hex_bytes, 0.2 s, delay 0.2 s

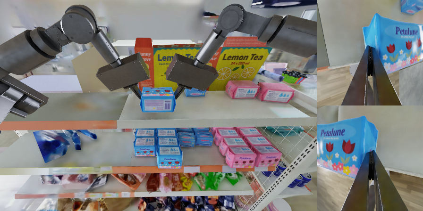R 69 276 488, -37 89 28, 93 34 13, 0. L -78 273 489, 36 88 30, 93 -35 -9, 0. Base. Head 0 33. Camera 733, 0 55 84, 100 0 0

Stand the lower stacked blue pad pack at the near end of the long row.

800800800800800800FFF800800800800800800FFF79283E800800800
